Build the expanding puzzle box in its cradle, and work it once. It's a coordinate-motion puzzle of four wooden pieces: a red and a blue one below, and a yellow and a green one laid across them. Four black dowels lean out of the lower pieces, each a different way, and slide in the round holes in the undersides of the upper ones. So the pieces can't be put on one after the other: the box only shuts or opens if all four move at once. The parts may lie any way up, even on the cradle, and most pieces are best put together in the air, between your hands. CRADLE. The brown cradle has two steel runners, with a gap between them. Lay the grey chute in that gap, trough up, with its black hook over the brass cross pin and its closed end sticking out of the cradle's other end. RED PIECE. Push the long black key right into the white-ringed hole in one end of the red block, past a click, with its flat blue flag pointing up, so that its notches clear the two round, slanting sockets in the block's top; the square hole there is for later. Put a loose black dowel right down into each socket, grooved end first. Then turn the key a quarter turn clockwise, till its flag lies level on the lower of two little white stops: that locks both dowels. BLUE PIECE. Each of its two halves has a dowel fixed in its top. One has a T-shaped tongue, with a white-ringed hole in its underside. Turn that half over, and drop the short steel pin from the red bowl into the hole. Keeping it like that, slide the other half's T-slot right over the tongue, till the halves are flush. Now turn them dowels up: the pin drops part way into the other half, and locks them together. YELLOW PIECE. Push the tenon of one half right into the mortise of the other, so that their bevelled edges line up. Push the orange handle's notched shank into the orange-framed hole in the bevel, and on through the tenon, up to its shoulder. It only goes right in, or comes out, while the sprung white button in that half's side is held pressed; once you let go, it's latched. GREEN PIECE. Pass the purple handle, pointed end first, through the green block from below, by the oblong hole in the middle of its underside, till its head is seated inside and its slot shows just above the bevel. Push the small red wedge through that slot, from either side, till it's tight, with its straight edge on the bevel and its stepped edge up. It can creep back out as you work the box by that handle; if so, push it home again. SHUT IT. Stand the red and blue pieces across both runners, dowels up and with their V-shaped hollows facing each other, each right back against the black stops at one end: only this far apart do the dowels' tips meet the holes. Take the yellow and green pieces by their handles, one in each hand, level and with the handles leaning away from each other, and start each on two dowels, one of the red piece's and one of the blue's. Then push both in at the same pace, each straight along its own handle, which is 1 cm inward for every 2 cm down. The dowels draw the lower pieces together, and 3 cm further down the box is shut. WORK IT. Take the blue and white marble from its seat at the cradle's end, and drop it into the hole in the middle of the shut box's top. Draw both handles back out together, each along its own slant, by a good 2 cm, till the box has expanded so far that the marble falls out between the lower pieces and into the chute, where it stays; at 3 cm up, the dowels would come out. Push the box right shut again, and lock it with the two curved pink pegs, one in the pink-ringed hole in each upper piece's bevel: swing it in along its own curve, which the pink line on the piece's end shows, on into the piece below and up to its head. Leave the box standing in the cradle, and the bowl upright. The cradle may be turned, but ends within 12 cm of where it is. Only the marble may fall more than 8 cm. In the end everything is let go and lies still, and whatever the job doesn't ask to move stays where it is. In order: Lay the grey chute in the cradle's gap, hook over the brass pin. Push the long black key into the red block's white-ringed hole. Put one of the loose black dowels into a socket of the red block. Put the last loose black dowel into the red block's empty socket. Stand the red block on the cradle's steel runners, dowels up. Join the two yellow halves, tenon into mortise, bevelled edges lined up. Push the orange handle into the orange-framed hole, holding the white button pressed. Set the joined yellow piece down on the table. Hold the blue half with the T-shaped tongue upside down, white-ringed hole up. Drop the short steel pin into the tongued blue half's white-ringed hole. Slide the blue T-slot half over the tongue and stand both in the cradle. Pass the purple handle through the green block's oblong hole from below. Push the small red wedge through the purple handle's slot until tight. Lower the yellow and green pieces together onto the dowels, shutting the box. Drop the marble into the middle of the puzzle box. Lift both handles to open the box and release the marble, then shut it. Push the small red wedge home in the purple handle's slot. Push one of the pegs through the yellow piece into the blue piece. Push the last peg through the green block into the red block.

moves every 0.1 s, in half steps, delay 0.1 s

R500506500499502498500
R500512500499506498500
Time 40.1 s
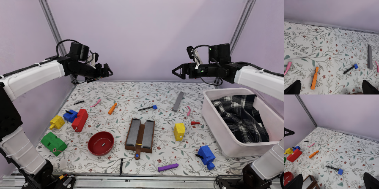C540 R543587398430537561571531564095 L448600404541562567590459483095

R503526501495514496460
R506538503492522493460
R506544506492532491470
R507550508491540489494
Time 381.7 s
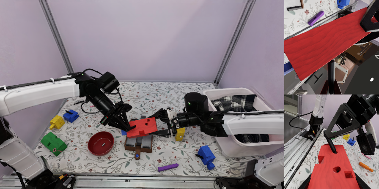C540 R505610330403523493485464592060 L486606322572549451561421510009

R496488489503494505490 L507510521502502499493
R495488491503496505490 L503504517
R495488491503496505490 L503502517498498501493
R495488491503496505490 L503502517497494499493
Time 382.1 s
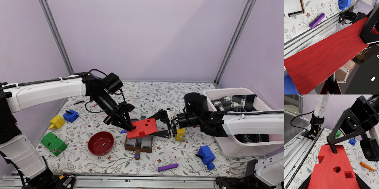C540 R505610329403523493485465592060 L487608324571550450562422509009

R495484487504494507490 L504504519499492498493
R493480483505492509490 L503506521503488496493
R493478483505490509490 L503508521505488497493
R493474479506488510490 L502510524508490493493
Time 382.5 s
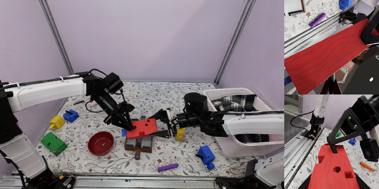C540 R505611329403523493485465592060 L488608324571550450562423511009

R493468474507486512490 L503510526511492491493
R491466471508484514490 L502512529513492490493
R500500500500500500490 L500500500500500500493
L500500500
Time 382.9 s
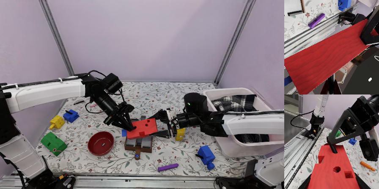C540 R505611329403523493485465592060 L488609324572549450561422512009

hold
L499500503
L498502505
L498502505502498499514
L498502505502498499514
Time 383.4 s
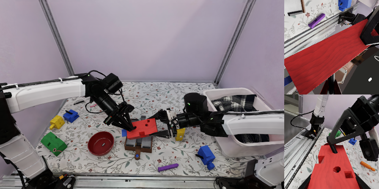C540 R505611329403523493485465592060 L488609324572549450561422512009

L498502505502498499512
R502504499
R502504499
R502504499
R502504499
R502504499
R502504499
R500504500
R500504500 L499496498
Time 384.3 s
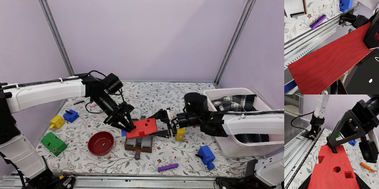C540 R505610329403523492484464592060 L488609325572550451562423512021

L500496500
L500494500
L499494498
L500494500
L500494500
L500494500
L499494498
L500494500
L499494498
L500494500
L499494498
L499494498
L499494498
L500494500
L499494498
L499494498
L499494498
L499494498
L499494498
L499494498
L499496498
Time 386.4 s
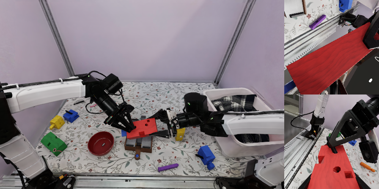C540 R505610329403523492484464592060 L488610325572549451562422512021

hold
R502504499
R502504499
R502504499 L494496506
R502504499 L490492510
R502504499 L477486520
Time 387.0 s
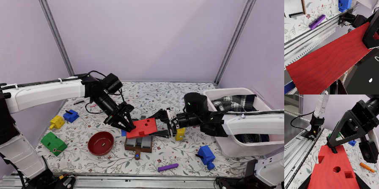C540 R505610329403522493485464592060 L488609325572549451561422512021

R502504499 L469480526501500502500
R502504499 L463478548510502501500
R503506501 L459482562516504500500
R504508500 L461500574524506502500
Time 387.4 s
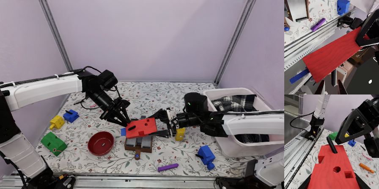C540 R504610329403522493485463592060 L483606331574549455560421511021

R504508500 L462514579528506505500
R504508500 L467520569528508505500
R504508500 L471522571531508506500
R504510500 L469526575533508507500
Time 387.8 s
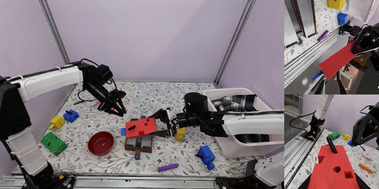C540 R504609329403521493485463592060 L479607342575553461559419503021

R504510500 L469528584536508507500
R504508500 L475524562529508507500
R504508500 L473524563527510508511
R504508500 L470526565530510508511
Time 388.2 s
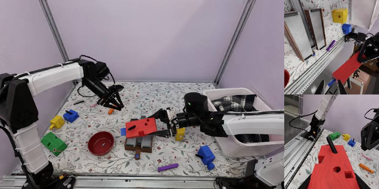C540 R504609329403521493485463592060 L474610354574560470560421489023

R504510500 L463526581534510508508
R504510500 L467526564528508509500
R504510500 L464526563526510510500
R504508500 L463526564529512511500
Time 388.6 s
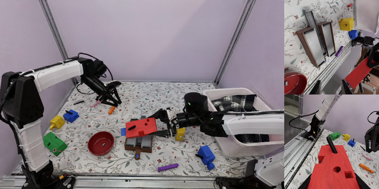C540 R504609329403521493485463592060 L469614364572565476562424478032

R504510500 L454530578532512512500
R504508500 L459528562525510511500
R504508500 L456530561524510514500
R504508500 L454528560526512513500
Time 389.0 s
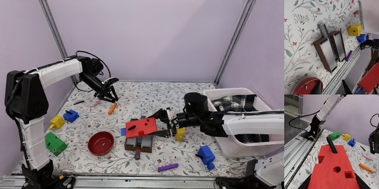C540 R504609329403521493485463592060 L464617373570570483563429468032

R504508500 L446530571529512516500
R504508500 L452526557521510513500
R504508500 L449530556522512515500
R503508501 L449530556523514517500
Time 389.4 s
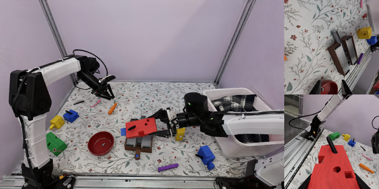C540 R504609329403522493485463592060 L456621383566575491565438457032

R503508501 L439532564526514518500
R502506499 L447528553520512516500
R502504499 L443530550519514517500
R502504499 L439530550520514519500
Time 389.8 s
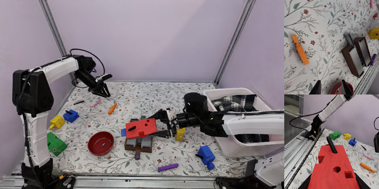C540 R504610329403522492484464592060 L449624391562579496567445449032

R503504501 L431532557522516520500
R502504499 L439530543515512519500
L437530542515514519500
L435530543516516521500
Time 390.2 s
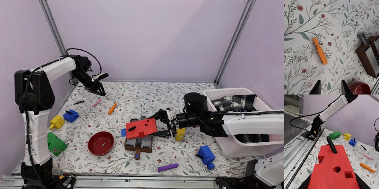C540 R504610329403522492484464592060 L439628399556583502568456441032

R503504501 L425532546517516522500
R501504502 L434530537512514518500
R503504501 L431534532511514519500
L431532532512516521500
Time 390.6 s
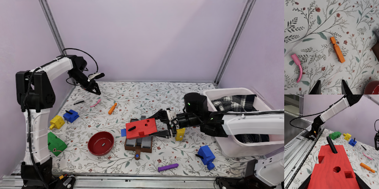C540 R504610329403522492484464592060 L431631405551586507568465435032

L422534537513518523500
L432530531509514520500
L428532527507514521500
L425534521505516522500
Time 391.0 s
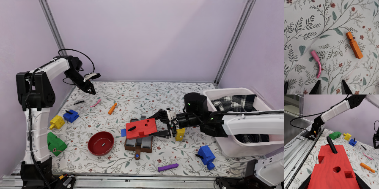C540 R504610329403522492484464592060 L419635411544589511567476429032

L416536526509518525500
L428532519505514520500
L425534514503514521500
L426532516505516522500
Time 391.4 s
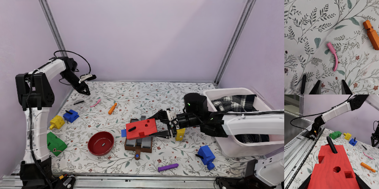C540 R505611329403523492484464592060 L409639415537592514565485425032

L424532515504518523500
L432530513502514520500
L441526513501514518500
L452524504500512516500
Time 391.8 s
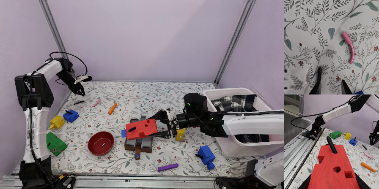C540 R505611329403523492484465592060 L399641418532594516562492422032

L459522500499512514500
L463520500498510513500
L465520499497508511500
L470520500497506511500
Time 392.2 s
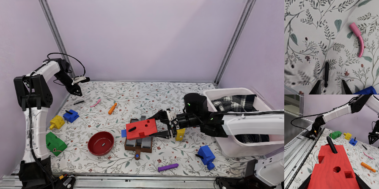C540 R505611329403523492484465592060 L393643419527595517559497419032

L472518499496506509500
L475516500496506509500
L474516503496506509500
L477518499496506509500
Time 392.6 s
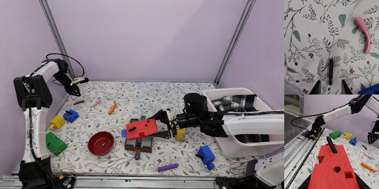C540 R505611329403523492484465592060 L390644420525595517558499418032

L484516495495504507500
L489514492494504506500
L492514491493502504500
L492512491493502504500
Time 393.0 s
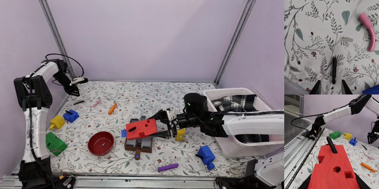C540 R505611329403523492484464592060 L389645421524595518557501418032

L492512491493502504500
L492512491493502504500
L492512491493502504500
L492512491493502504500
L492512491493502504500
L493512492493502504500
L495510496
L496504497
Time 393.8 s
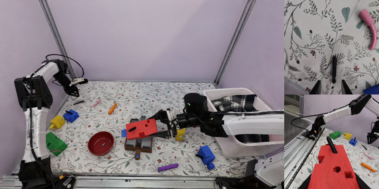C540 R505611329403523492484464592060 L388646420523596516556500417032

hold
hold
hold
L501496502
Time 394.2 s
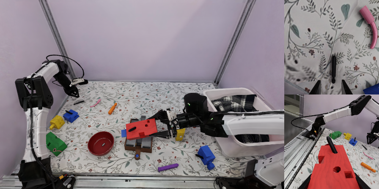C540 R505611329403523492484464592060 L388647420522596515556500417032

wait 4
L506502499
L506504499
L506504499
L507504496
L507504496
L506504494
L506504494
L506504494
L506504494
L506504494
L506504494
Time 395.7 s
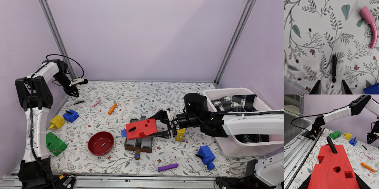C540 R505611329403523492484464592060 L387646420522596515556500417032

L505502497
hold
L502492503
L502492503
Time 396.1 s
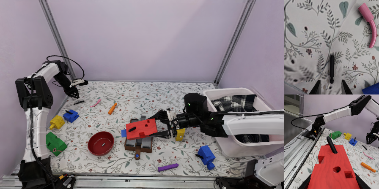C540 R505611329403523492484464592060 L388648419522597513556498417032

L502492503
L502492503
L502492503
L502492503
L502492503
L502492503
L502492503
L502492503
L501492502
L501492502
L501492502
L502490503
L502490503
L506494503503502501500
L509500504
L512512505
L515522506501504502500
L518528511
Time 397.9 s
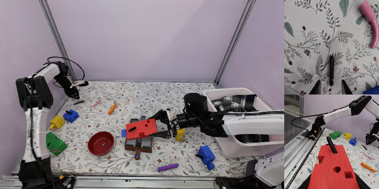C540 R505611329403523492484464592060 L388650419522597512556497417032

L518528515504504503500
L516532512
L515534510
L512534509
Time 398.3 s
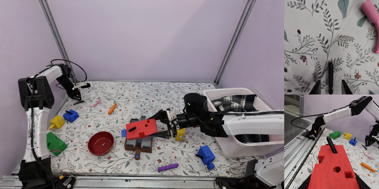C540 R505611329403523492484464592060 L390654419522597512554498416032

L511530508501502502500
L511530508
L511530508
L510530506
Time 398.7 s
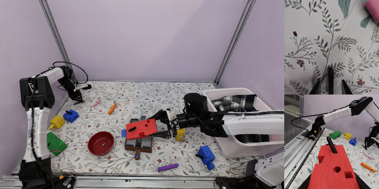C540 R505611329403523492484464592060 L390657420521597513554500416032

L510528506
L511530503
L510528501
L509526500
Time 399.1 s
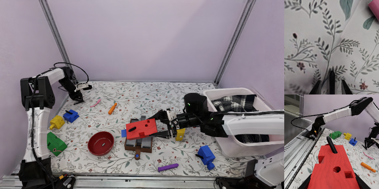C540 R505611329403523492484464592060 L391658421521597514553501415032

L508524498
L508524498
L508522498
L508522498
L508522498
L508522498
L508520498
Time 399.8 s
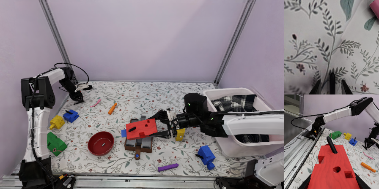C540 R505611329403523492484464592060 L391658421521597514553501415032

L506516499
L506512499
L503512498
L503510498
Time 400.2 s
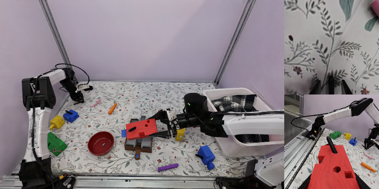C540 R505611329403523492484464592060 L391660421521597514553500415032

L503510498
L503510498
L503510498
L502508499
L502508499
L502508499
L502506499
L502504499
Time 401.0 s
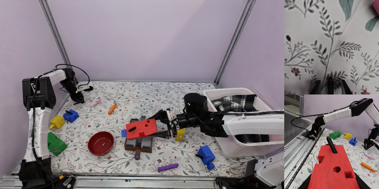C540 R505611329403523492484464592060 L392660421521597513553500416032

hold
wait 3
L502502499500500500468
L500502500500500500468
L500500500500500500483
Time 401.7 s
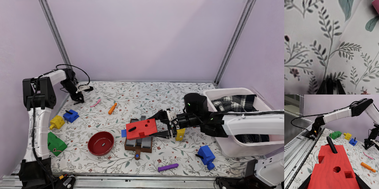C540 R505611329403523492484464592060 L392661421521597513554499416018

L500500500500502500493
L500500500500500500493
L500500500500500500493
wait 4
L500492500
L500486500
L501468497
L501450497
L510426490503506496493
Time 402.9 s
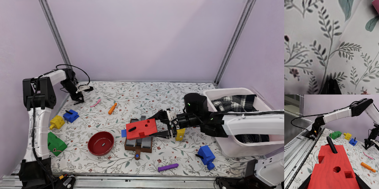C540 R505611329403523492484464592060 L392661421521597512554499416009

L520404482504510495493
L538400465507516492493
L554386456512522489493
L556382457516522487493
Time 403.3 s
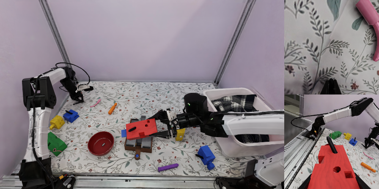C540 R505611329403523492484464592060 L394657417522597508551495414009

L562390456518524483493
L567408451517526481493
L571426442514528481493
L558436461515524482493
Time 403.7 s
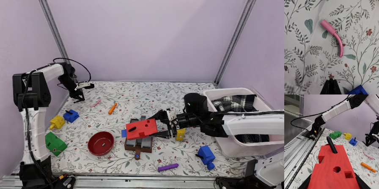C540 R505611329403523492484464592060 L402647408528596507543494410009

L560430469520524482493
L561426466522526481493
L568424450521528479493
L559428462520524482493
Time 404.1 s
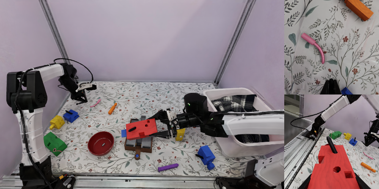C540 R505611329403523492484464592060 L410643401535594506533494406009

L562426463519524480493
L563428460519526480493
L571432447517528477493
L560436455516524480493
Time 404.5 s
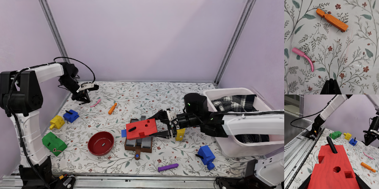C540 R505611329403523492484464592060 L418638395541591505523495403009

L561430457518524479493
L562432456518524479493
L571434442515528478493
L560438452514524481493
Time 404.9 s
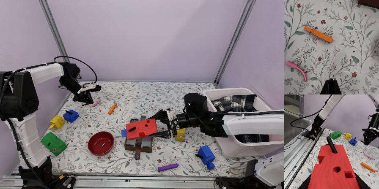C540 R505611329403523492484464592060 L426633388547588503512497401009

L560434452515524478493
L560436448515524478493
L570436436512526477493
L560440448513522479493
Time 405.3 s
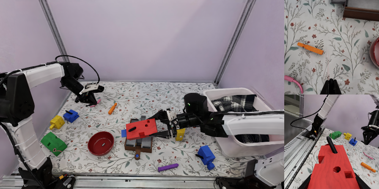C540 R505611329403523492484464592060 L434629381552585501502500400009

L560436448512522477493
L560438444511522475493
L569438434511526475493
L558442444511524478492
